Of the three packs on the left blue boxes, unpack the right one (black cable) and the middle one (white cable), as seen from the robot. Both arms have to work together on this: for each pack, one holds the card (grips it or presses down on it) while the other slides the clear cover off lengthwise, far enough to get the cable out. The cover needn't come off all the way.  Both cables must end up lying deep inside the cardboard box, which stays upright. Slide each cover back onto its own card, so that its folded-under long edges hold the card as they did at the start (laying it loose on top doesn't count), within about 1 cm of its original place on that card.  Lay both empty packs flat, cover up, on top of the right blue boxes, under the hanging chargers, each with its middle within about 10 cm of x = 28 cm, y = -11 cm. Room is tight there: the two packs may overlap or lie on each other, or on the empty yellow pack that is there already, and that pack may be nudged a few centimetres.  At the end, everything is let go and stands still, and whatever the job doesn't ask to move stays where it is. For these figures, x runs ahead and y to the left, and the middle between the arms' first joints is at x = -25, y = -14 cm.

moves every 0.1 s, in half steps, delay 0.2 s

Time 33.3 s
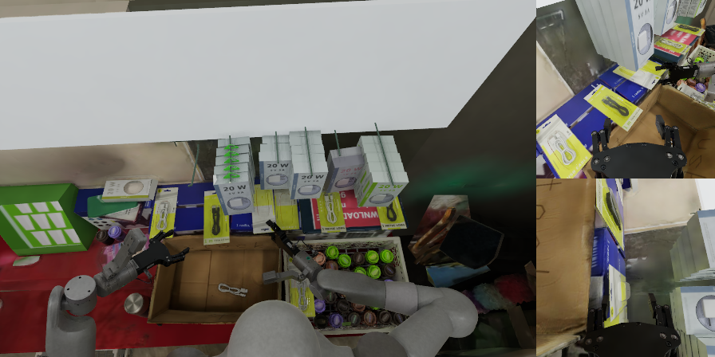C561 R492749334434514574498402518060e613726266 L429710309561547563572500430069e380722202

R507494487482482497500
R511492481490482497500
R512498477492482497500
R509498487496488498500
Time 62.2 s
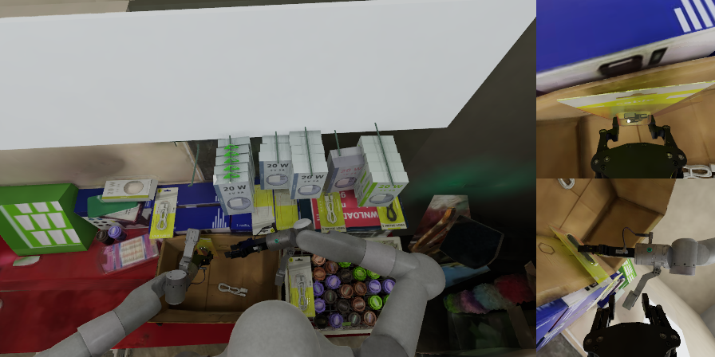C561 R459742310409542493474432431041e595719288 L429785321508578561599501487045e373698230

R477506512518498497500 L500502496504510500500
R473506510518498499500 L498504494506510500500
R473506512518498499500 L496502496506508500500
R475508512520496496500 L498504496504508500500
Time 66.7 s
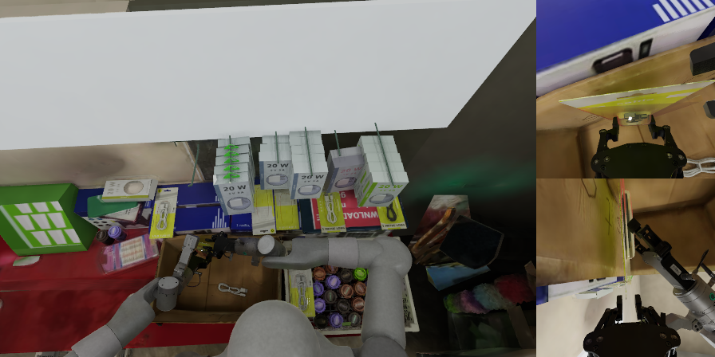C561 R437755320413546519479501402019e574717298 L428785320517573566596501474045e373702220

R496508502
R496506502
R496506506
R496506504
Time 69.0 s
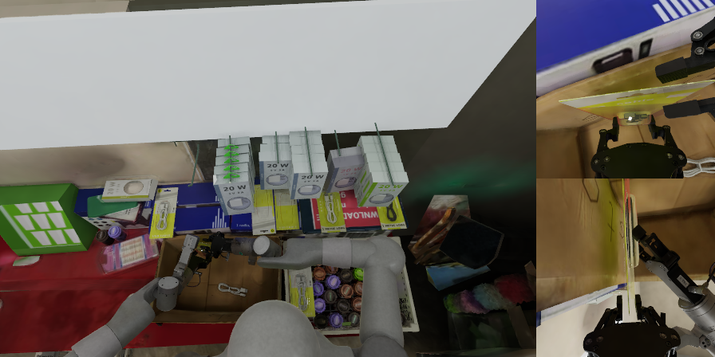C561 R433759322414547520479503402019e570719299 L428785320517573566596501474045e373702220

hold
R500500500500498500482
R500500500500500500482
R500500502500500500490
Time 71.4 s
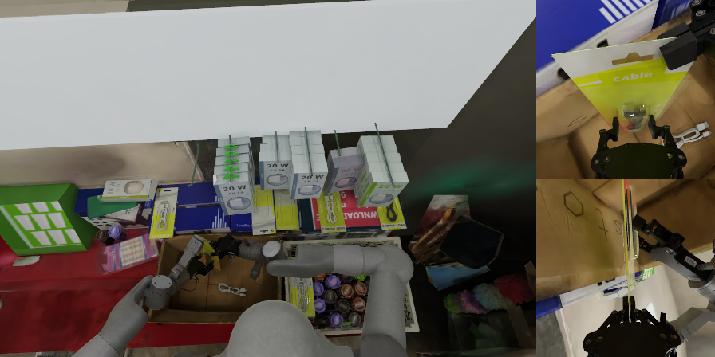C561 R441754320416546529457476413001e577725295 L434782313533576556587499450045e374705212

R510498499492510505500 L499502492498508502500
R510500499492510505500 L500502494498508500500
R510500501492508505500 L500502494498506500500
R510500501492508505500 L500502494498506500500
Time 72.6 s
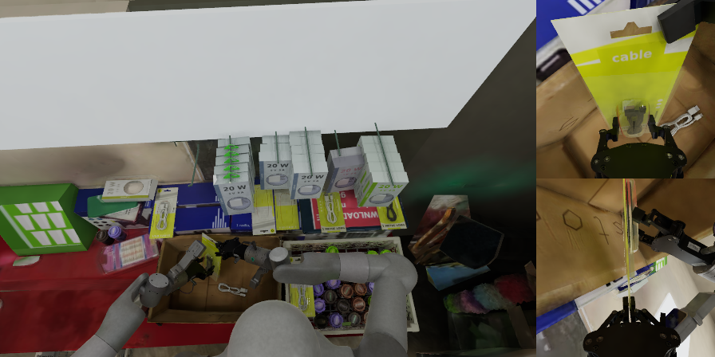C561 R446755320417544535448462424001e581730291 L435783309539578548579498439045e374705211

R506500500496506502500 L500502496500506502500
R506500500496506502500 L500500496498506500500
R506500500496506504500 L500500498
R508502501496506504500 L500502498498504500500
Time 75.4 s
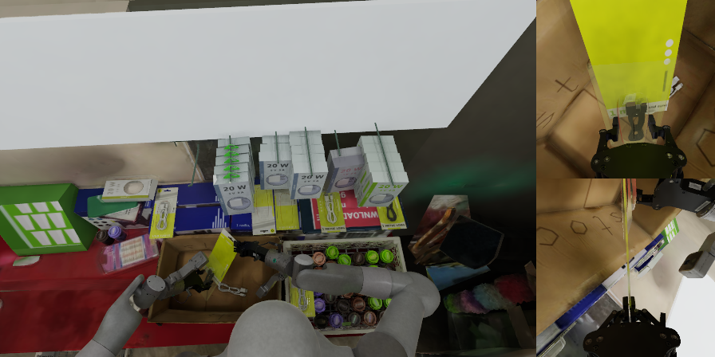C561 R463751320417536543445434450002e597735279 L434788297544584532565495424045e375706208

R508500499 L498502494498502500500
R506502500498502502500 L498502494
R506502500498502504500 L496504494498502500500e503510492
R506502498 L498502494
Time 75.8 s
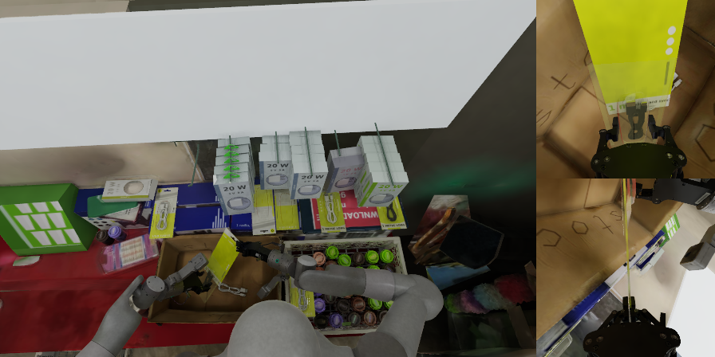C561 R464751320418535544445432452002e598735277 L434788296544584531564494423045e375706207

R506500500498502502500 L500500496
R506500500496502502500 L498502496500502500500
R506502500 L500502494
R506502500498502502500 L498502494
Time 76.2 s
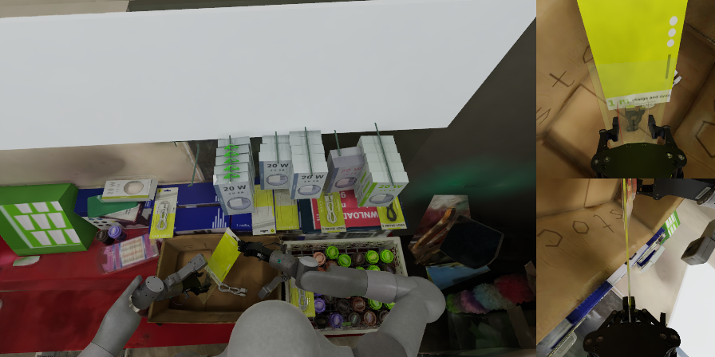C561 R466751320418534545446430454002e600736276 L433789295544585530563494423045e376707206

R504500498 L498502494498502500500
R504500498498502504500 L500502494
R506500500 L498502496
R506504500498500502500 L498502496
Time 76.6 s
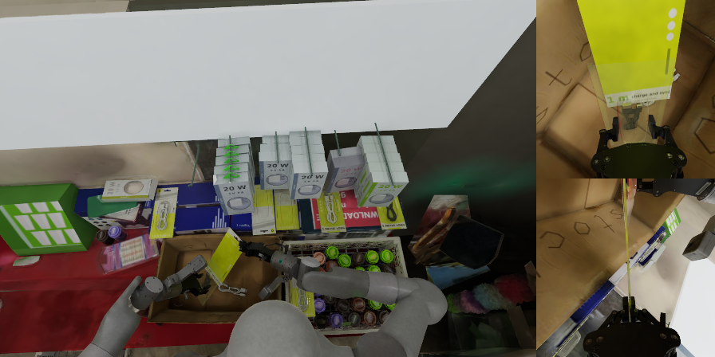C561 R467751320418534546446428456002e601736275 L432789294544585528562494422045e376708206

R506502500498502502500 L498502496500502500500
R506502500 L498502494
L498502496
hold
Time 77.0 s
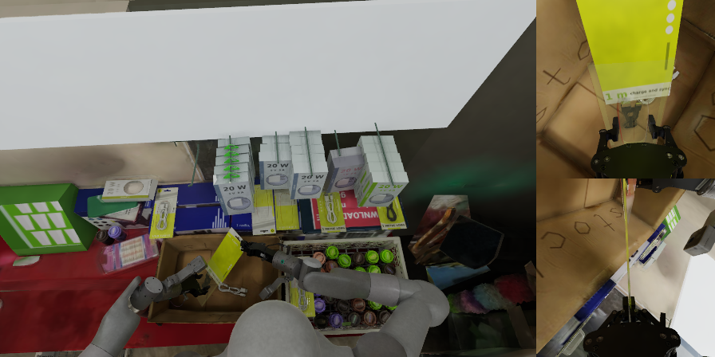C561 R468752320418533546447426458002e602736273 L432790294544585528561494421045e376707206

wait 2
L500494498
R498498500 L498488496
R498498500502500498500 L500484498
L500488500
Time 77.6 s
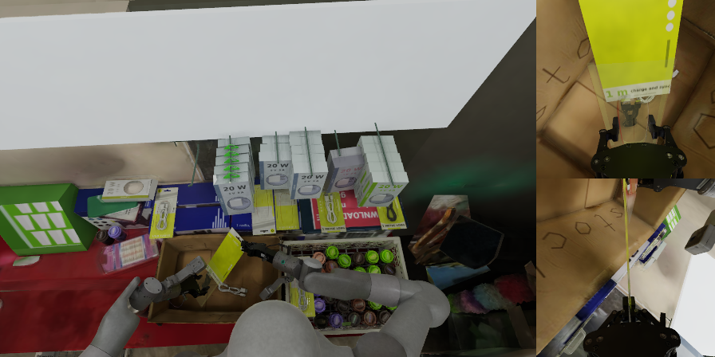C561 R469752320418533547447426458002e602736273 L431789293544585527561494421045e376708205

R498496500506498496500 L500488500
R498498500507498491500 L500488500
R498498500507500491500 L500488500
R498496500507500491500 L500488500
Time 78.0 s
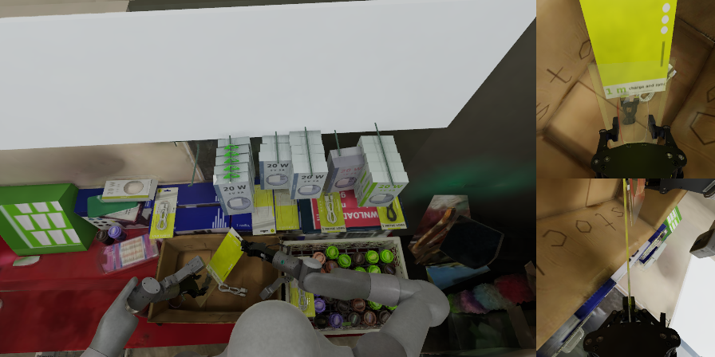C561 R469751320418534547445429456002e602736274 L431787293544585527561494421045e377708203

R498496500505500492500 L502490500
R498496500 L502492502
R498496500504500496500 L500492500
R498500500505500494500 L500492500
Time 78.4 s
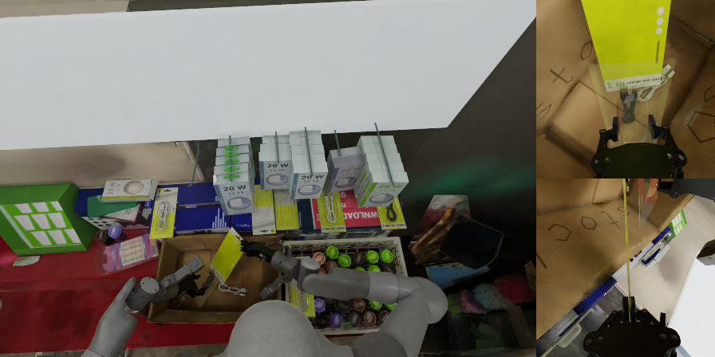C561 R468751321420536549442433454002e601735275 L431785292544585527561494421045e377709202

R498498498505500494500 L500492502
R498498498505500494500 L502492500
R498496500505500494500 L502490500
R498496500505498494500 L502490502
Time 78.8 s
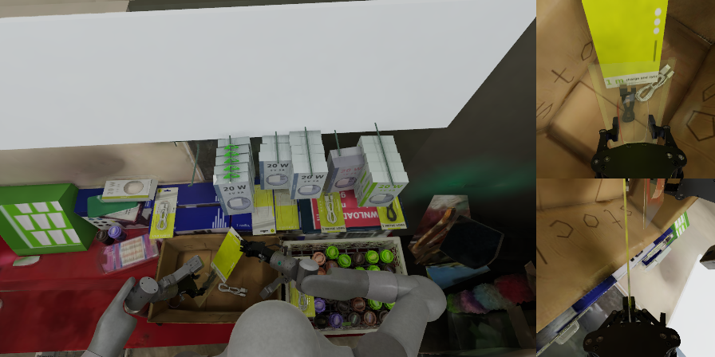C561 R468751321422537550439437452002e600734277 L430784292544585527561494421045e377709202

R498498500506498496500 L500494502
R498498502507500491500 L500496502
R498496502511502485500
R496492500511500487500 L502496502
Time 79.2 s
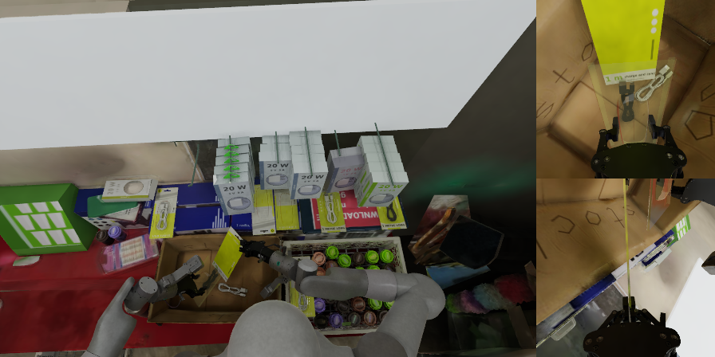C561 R468750321423538551438441449002e599734278 L430783292544585527561494421045e377709201

R496492498511498489500
R498494502513500485500
R498494500511500487500
R496492498506498496500
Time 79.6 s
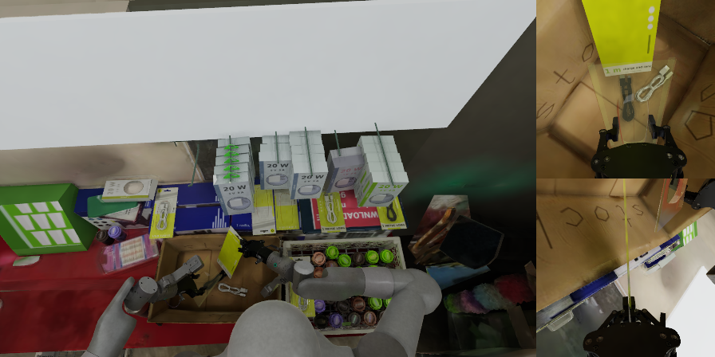C561 R468750321427542554431452446002e596732281 L430783292544585527561494421045e377709201

hold
hold
hold
hold
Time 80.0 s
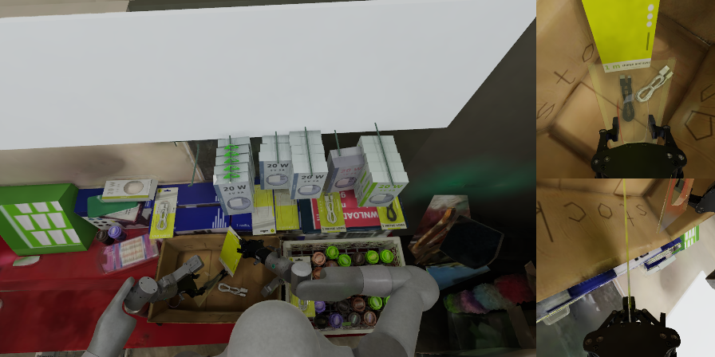C561 R468749321428543555430456444002e595732282 L431783292544585528561494421045e377709201

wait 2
R508494503494502504500 L498502498498502504500
R513488507487502511500 L496504498498504506500
R515482511485502513500 L496504498500506506500
R517488511487502511500 L496504498498506506500
R515488511489502511500 L496504498498506506500
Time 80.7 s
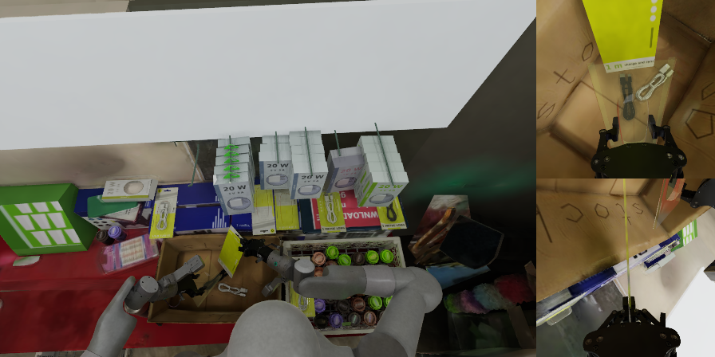C561 R469747321426543553432449446002e597731281 L430783292543586527560495420045e377709202

R515490509491502511500 L496504498498504504500
R513490509491502509500 L496504496498502504500
R513494509491502507500 L496504498500504504500
R511492509493502507500 L498502498500504504500
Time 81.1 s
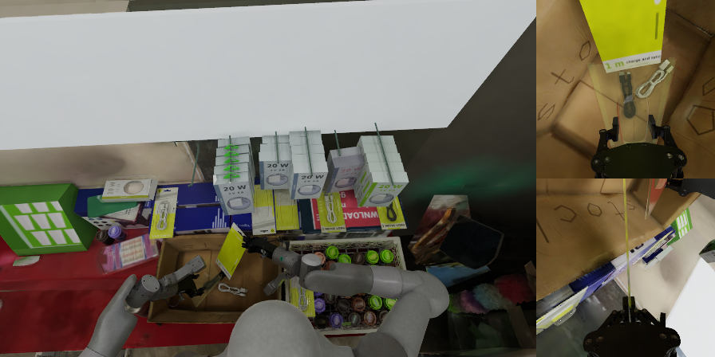C561 R471744322423541550436440451002e601730278 L429783292541588525557496418045e377708203

R511494509493502507500 L498502498
R509496507495502506500 L498504498498502504500
R509498507494502504500 L498504498
R506498505494502504500 L498502498498504504500
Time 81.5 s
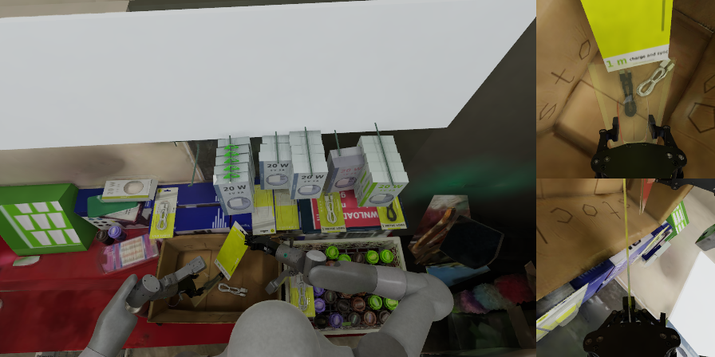C561 R473743323422540548439435455002e603729277 L429783292540588525556498417045e376708204

R506496505494502504500 L498502498
R506496505494502504500 L498502498
R507496507496502504500 L498502498
R507496507496502504500 L498502498500502502500
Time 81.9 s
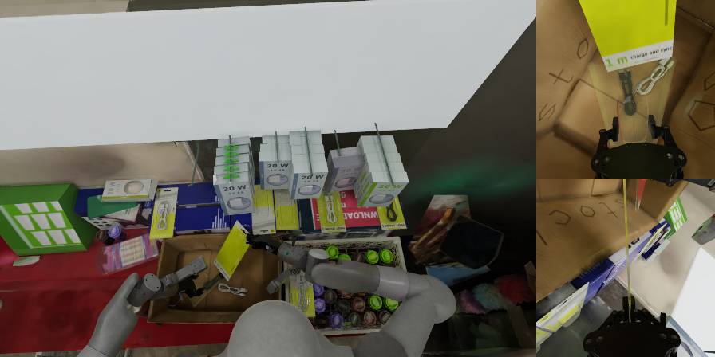C561 R474742324421539547441431458002e604729276 L429784292539589523555498416045e376707205

R506498505494502504500 L496502500
R506498505496502504500 L498502500500502502500
R506498505496502502500
R506496505494502502500 L498502498500502504500
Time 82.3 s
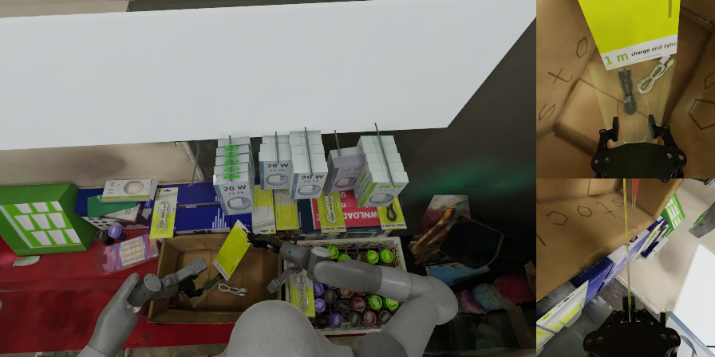C561 R475741324420539546442429460002e605729275 L429784292538589523554499416045e376707205

R505496508496500504500
R505496508496500504500
R507498507 L498500500500502502500
R506496505496502502500
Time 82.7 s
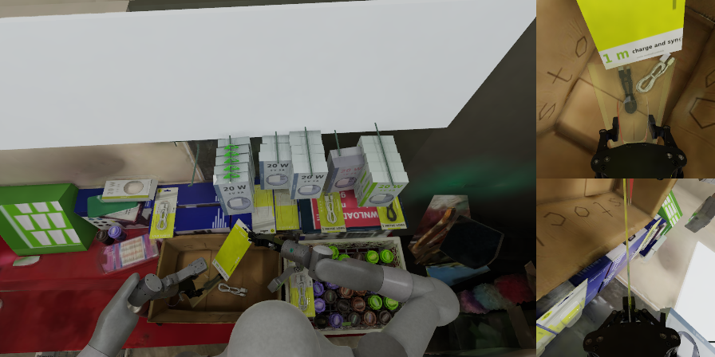C561 R476740324419538545444426462002e606729274 L428784291537590523554499416045e376707205

R504498504
R502500504
hold
hold
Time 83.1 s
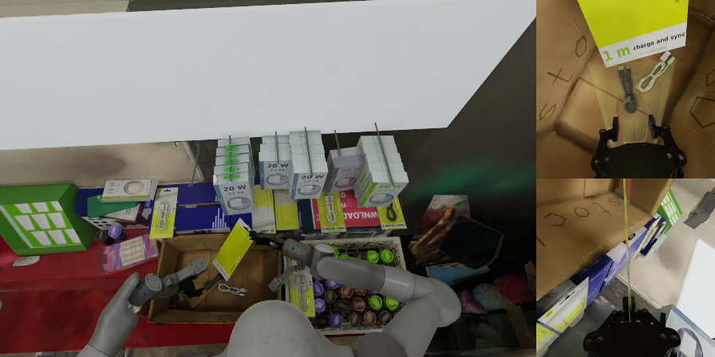C561 R476740325419538544445425464002e607728273 L428784292537590523553500415045e376707205

L502504500
L506506500
L508506499
L506504500
L506506500
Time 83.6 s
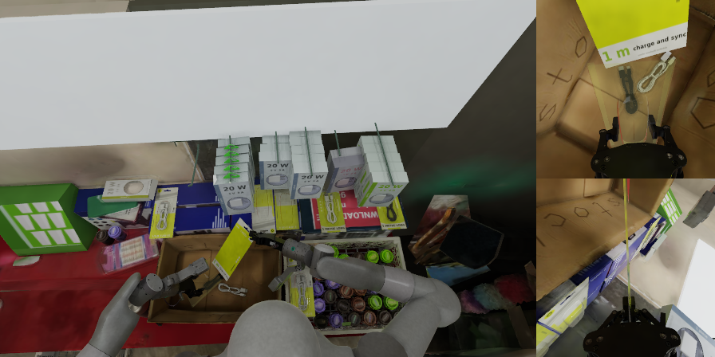C561 R476740325419538544445425464002e607728273 L429785292536590523553500415045e376707206

L508506499
L508506499
L506504500
hold
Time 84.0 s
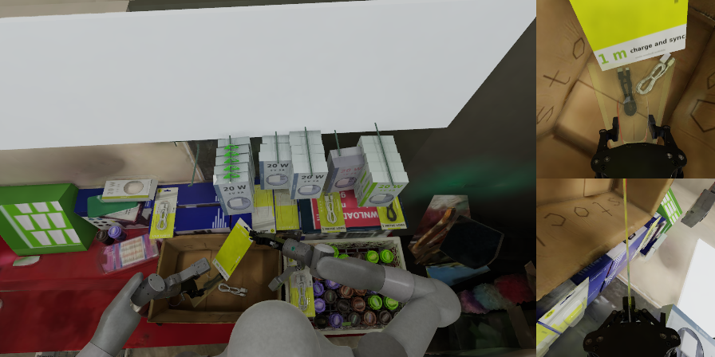C561 R477740325419538544445425464002e607728273 L430786292536590523553500415045e376706207

hold
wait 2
L502500498
L504500496
L504500494
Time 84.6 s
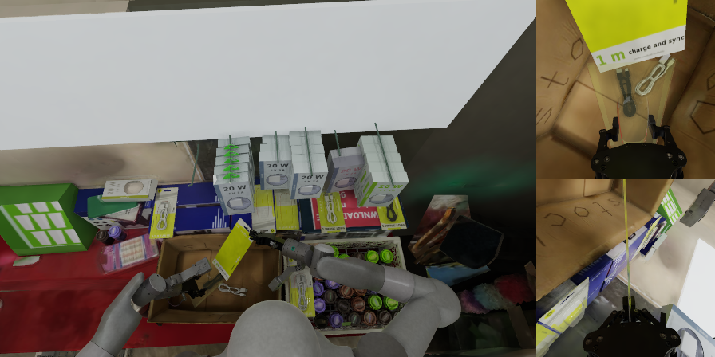C561 R477740325419538545445425464002e607728273 L430786292536590523553500415045e375706207

L503502492
L503502492
L503502492
L502502494
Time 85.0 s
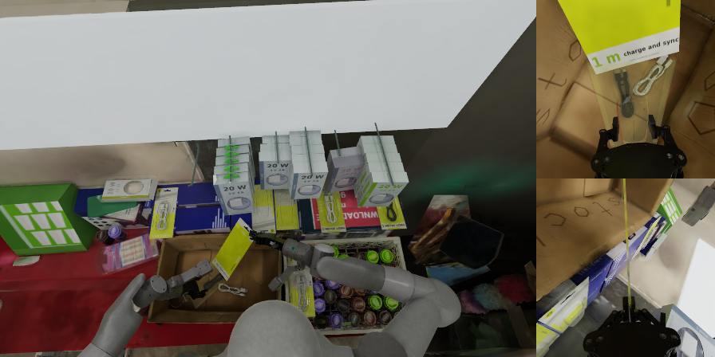C561 R477740325419538545445425464002e607728273 L431786291537590523553500415045e376707206

L500502496
hold
hold
L502502498498496500500
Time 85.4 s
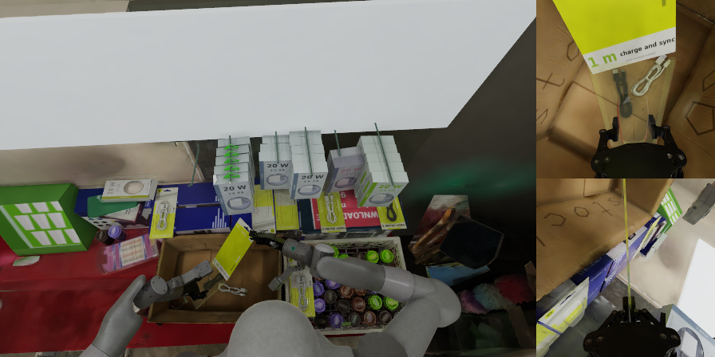C561 R477740325419538545445425464002e607728273 L432786290536590523553500415045e376707205

L504500496498492500500
L506500496500492498500
L506500496500492498500
L506500496498492498500
L508498495496494496500
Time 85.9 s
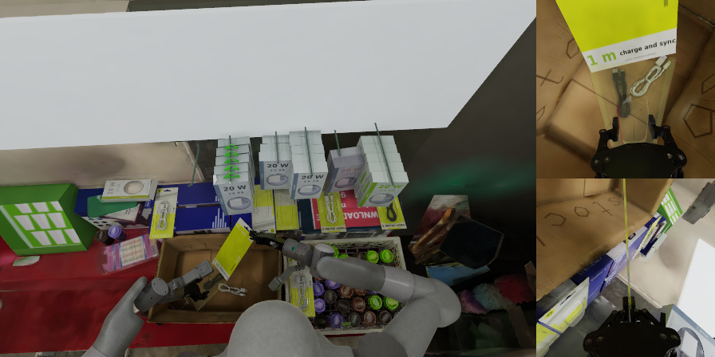C561 R477740325419538545445425464001e607728273 L432786289536590523556499417045e376707205

L505498494496494496500
L506498496496494498500
L506498496496494498500
L506498498496496498500
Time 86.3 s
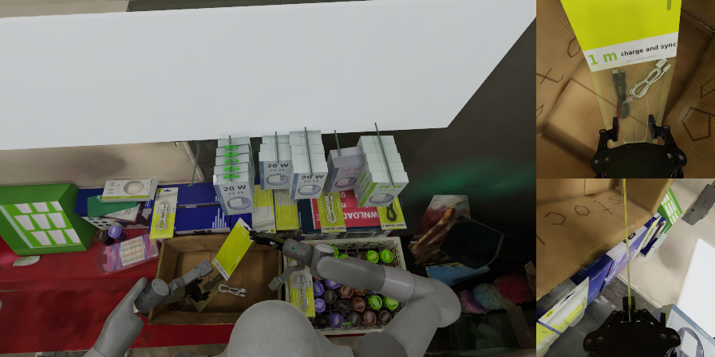C561 R477740325419538545445425464002e607728273 L433786288536590524559497420045e376708204

L506498498496496496500
L508496497496496496500
L510494497496496496500
L510492499496496496500
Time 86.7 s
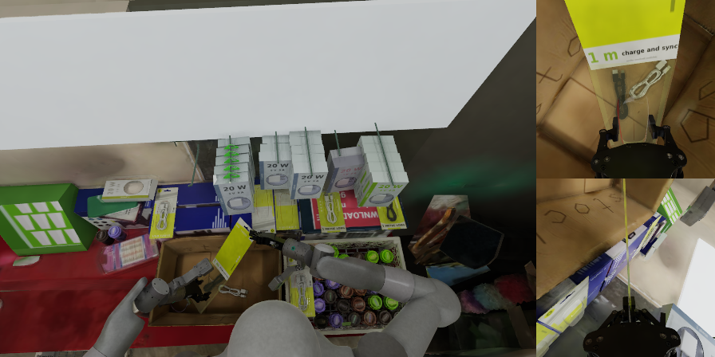C561 R477740325419538545445425464001e607728273 L434786288536590522563494422045e376708204

L512492501496496496500
L514490503498496494500
R498502496 L512490503
R498504494 L508492503
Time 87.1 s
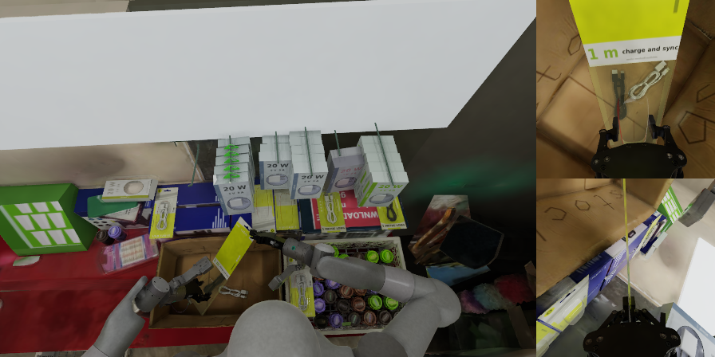C561 R477739326419537545445425464001e607728273 L435786287537591520566490425045e376708205

L502496502
hold
hold
hold
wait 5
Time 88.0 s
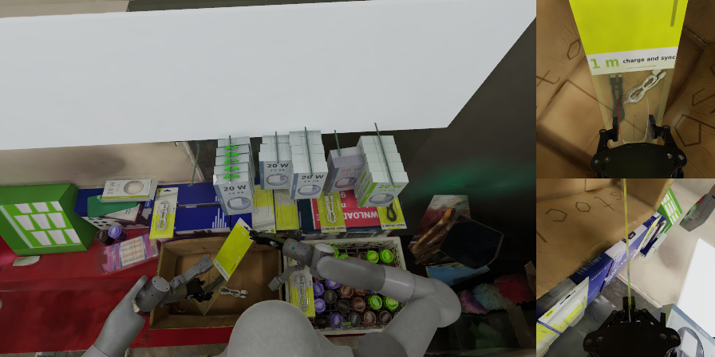C561 R477740325419538545445425464001e607728273 L436784287539590520565488425045e376708205

L504498500498498500500
L508494499496494498500
L510490505
L511488509
L515484517
L520480520
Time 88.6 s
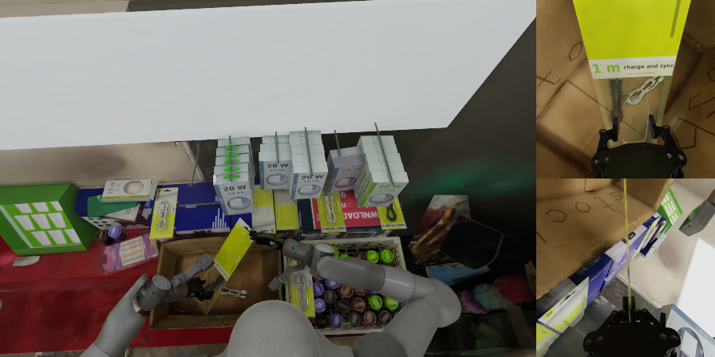C561 R477740325419538545445425464001e607728273 L438783288539590520568487428045e376708207

L520476522
L520474524
L520476524
L518478523
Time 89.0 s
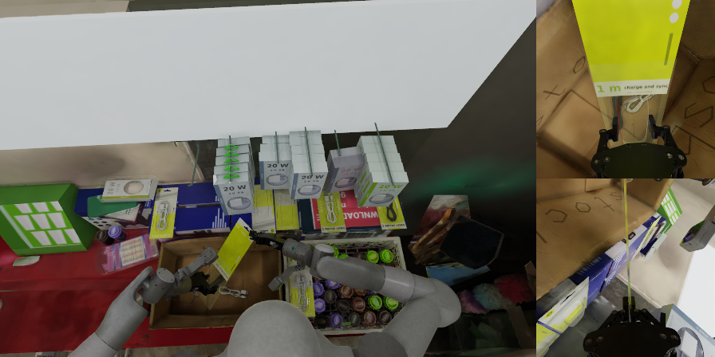C561 R477740325419538544445425464001e607728273 L441779292539590520568486428045e374705213

L509488511
L500496504
hold
hold
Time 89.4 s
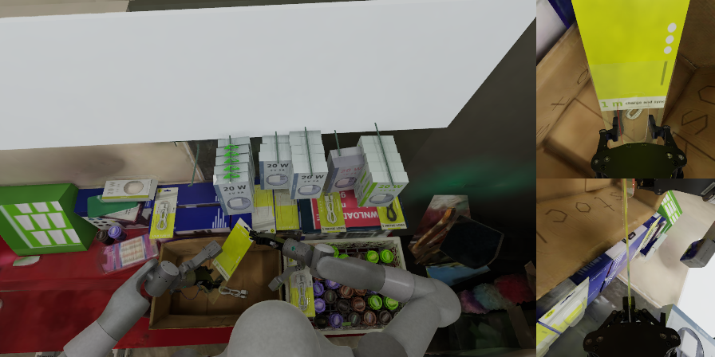C561 R477740325419538545445425464001e607728273 L445774296539590520567487427045e373701220

R500500498498502504500 L500490504500502502500
R502502496497504508500 L501480510498504504500
R504504494497504508500 L503472512498506504500
R504504494497504510500 L503472512500504506500
R504504494495504510500 L503472514500504506500
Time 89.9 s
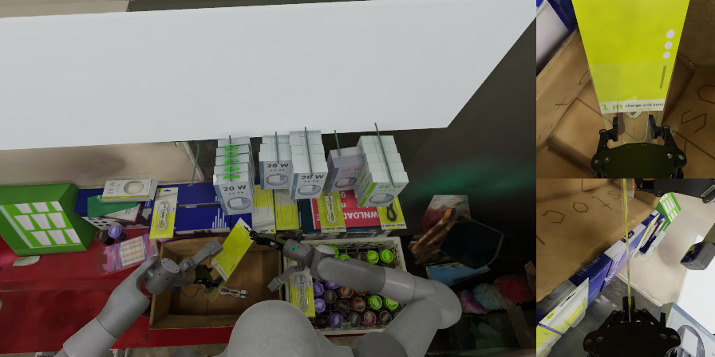C561 R477740325418536546447422466002e607729272 L445772297538591518566487426045e373700222

R501506492495504508500 L505474512502504504500
R502504494495504508500 L505474512502504504500
R504504494495504508500 L507474513502504502500
R504504494495504510500 L509474515502506502500
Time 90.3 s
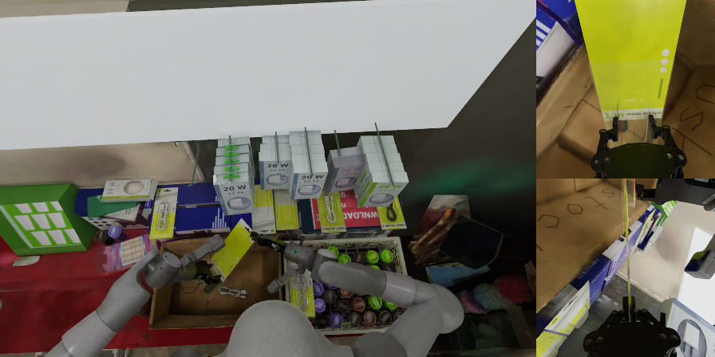C561 R477740324418532547451418469002e609731270 L445767299535592518565490425045e373696227

R504504494495506510500 L509474513502504502500
R503504492495506510500 L509474513502504502500
R501504492497502508500 L507480511
R501506492497502508500 L509480511504504500500
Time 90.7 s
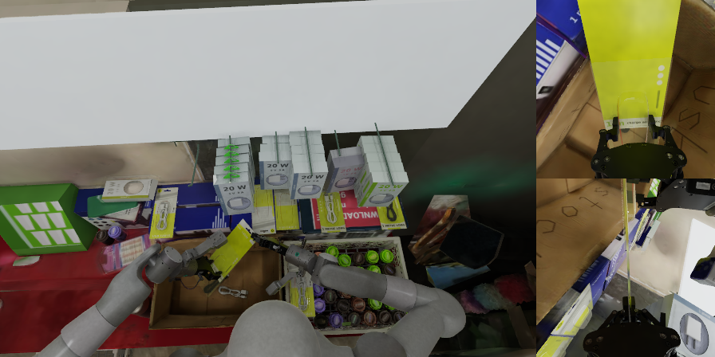C561 R478741324417527549456414474002e610732267 L447762301534592518563492423045e374693230

R502504494495504508500 L513478515506504500500
R501506490495504508500 L517474517506506498500e505470512
R501504492495504510500 L513476515506506500500e507466511
R501504492495504510500 L511480513
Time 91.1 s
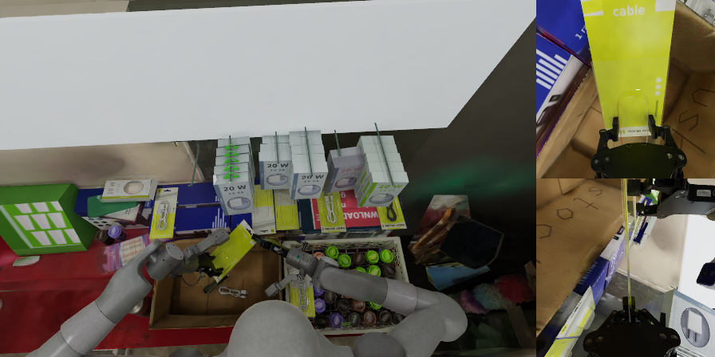C561 R479741323417524551460411477002e610733265 L449757304535592520561494421045e374691232

R501504492497504508500 L511484509502502500500
R501504492496504506500 L511486509504504496500
R501504492496502506500 L513486511505504494500
R502504494497502508500 L511488509506502496500
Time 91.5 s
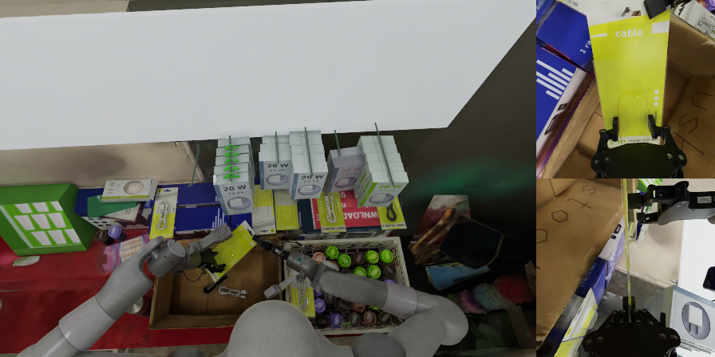C561 R479742322418520553465408480002e611734263 L451754306536591521559495419045e375686234

R502504496496502506500 L511490507506502496500
R500504496496502506500 L511490507506502496500
R500502496496502506500 L509490507504502496500e502488496
R500502496496502504500 L508492505504502496500e502486498
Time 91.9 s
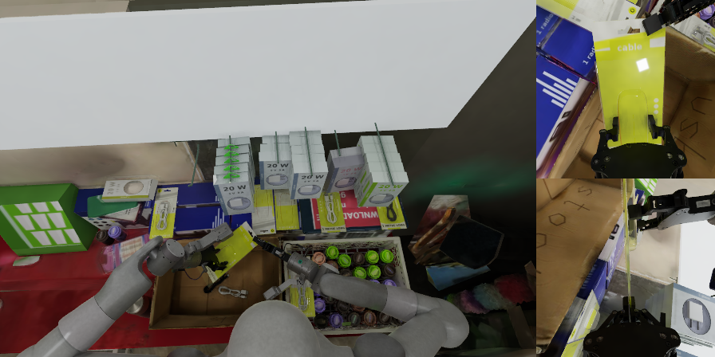C561 R480742321418517554469407482001e611735261 L453751308539589524557497418045e375686234

R502502496498502504500 L506494504504502496500
R500500496498502504500 L506494504
R500502494 L508494503502502498500
R500502496496502504500 L506494504504502496500
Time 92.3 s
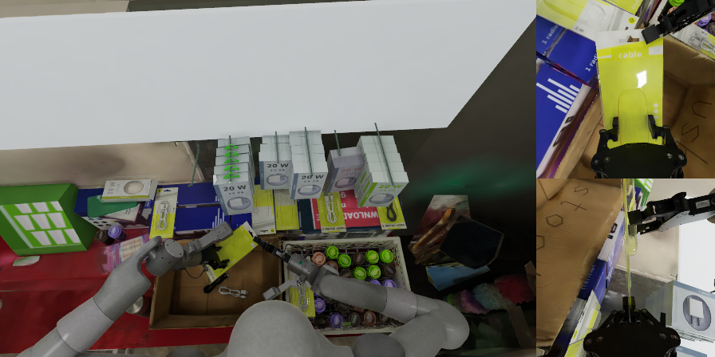C561 R480742321418516555471406484001e611736260 L455750309542587526556497417045e375685233

R500502496496502504500 L506496504505502494500
R500502496498502504500 L506496502504502494500
R500502496498502504500 L506498502504502494500
R500502496 L504498502504500494500
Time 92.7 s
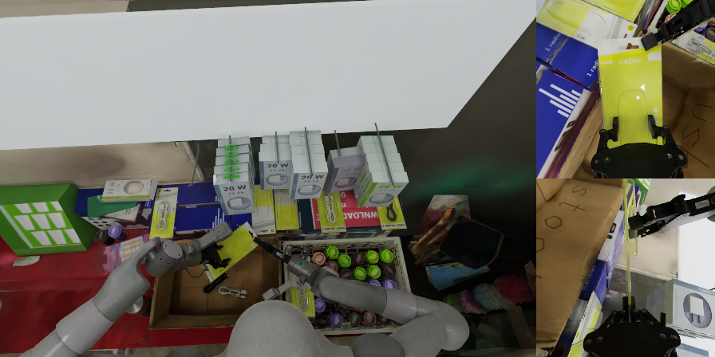C561 R480743321418515556473405485001e611736260 L456749310545585528555498417045e375686232

R500502496498500504500 L506498502504500494500
R500502496498502504500 L506496502504502494500
R502502498496502504500 L504498502504502494500
L504500500504502494500
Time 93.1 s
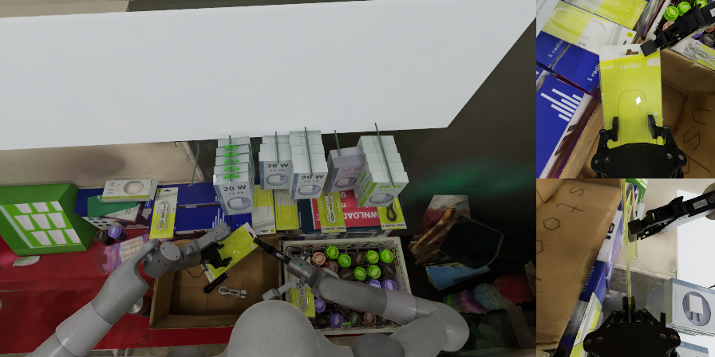C561 R480743320418513556475404486001e611737259 L457748310548582530555498416045e374688230

R502502498498502506500 L502498500509502487500
R504502496497504508500e499514484 L502498498514502479500e492562450
R504504496496504506500 L502498498516502473500
R502502498498504506500 L502498498516500471500
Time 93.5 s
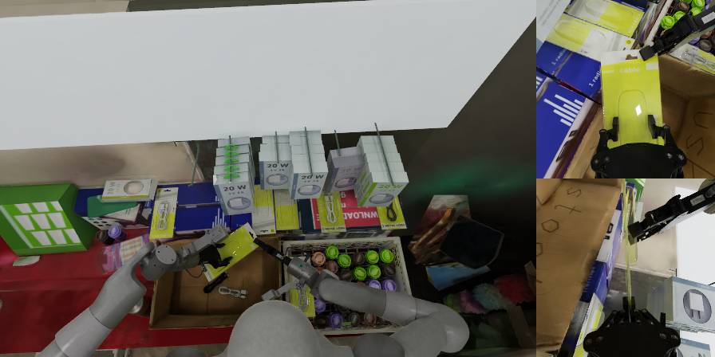C561 R480743320419512557478403488001e611738258 L458747311555577534553500415045e374694226

L500500498514500473500
L500502496514500473500
L500504498507500483500e512550469
L500506498500498494500e505528490
